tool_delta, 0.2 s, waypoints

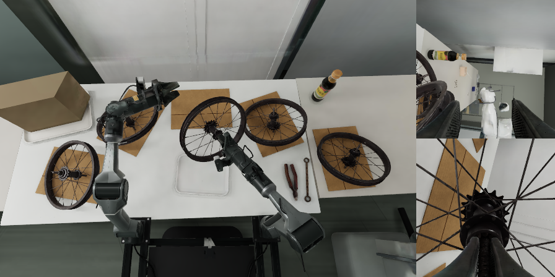R 68 947 347, -46 47 75, -24 -88 40, 9. L -110 763 471, 87 11 48, 9 -99 8, 45. Camera 1193, 1 94 35, 100 -1 0

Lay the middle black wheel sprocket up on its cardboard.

R495565490472505494491 L501503499496496500499
